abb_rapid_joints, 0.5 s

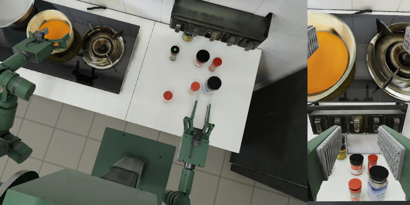R joints 60 -102 50 109 -98 -33 -107, 463 -235 322, 99 0 -16, 0 -100 0, 41. L joints -93 -86 111 -129 12 84 -20, 619 416 258, 76 -1 -65, 1 -100 3, 85. Torso joints 344. Base. Camera 303 -92 1135, 15 4 -99, 27 -96 0
T_ROB_R: MoveAbsJ [59.8,-102.3,50.3,109.4,-98.2,-32.6,-107.2], vmax, fine, tool0;
T_ROB_R: g_MoveTo 40.9;
T_ROB_L: MoveAbsJ [-92.9,-86.5,110.9,-129.1,12.1,83.8,-19.8], vmax, fine, tool0;
T_ROB_L: g_MoveTo 85.2;
Set_torso [344.1];
Set_base [0.0,0.0,0.0];

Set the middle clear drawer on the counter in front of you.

T_ROB_R: g_MoveTo 40.3;
Set_base [23.5,7.3,-0.1];
